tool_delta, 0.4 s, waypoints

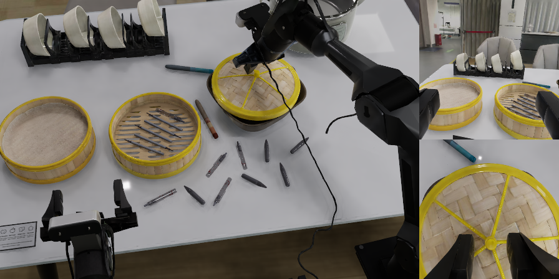R 116 813 824, -23 90 38, 85 0 53, 27. L -211 764 448, -19 -2 98, 98 -1 19, 90. Camera 966, 1 80 60, 100 -1 0

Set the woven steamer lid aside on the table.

R490499520500495500499
